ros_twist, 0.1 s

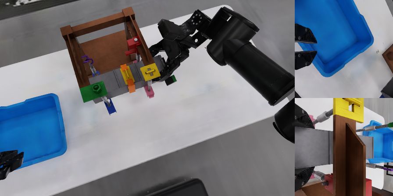R 556 -95 156, -3 72 -69, 100 4 0, 72. L 406 370 167, 38 -26 -89, -57 -83 0, 15. Camera 227 17 817, 33 -11 -94, -32 -95 0

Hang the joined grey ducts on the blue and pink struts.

right_twist: {linear: {x: 0.000, y: 0.000, z: 0.000}, angular: {x: 0.00, y: 0.00, z: 0.00}}
right_gripper: {position: 0.095}
left_twist: {linear: {x: 0.000, y: 0.000, z: 0.000}, angular: {x: 0.00, y: 0.00, z: 0.00}}
left_gripper: {position: 0.015}
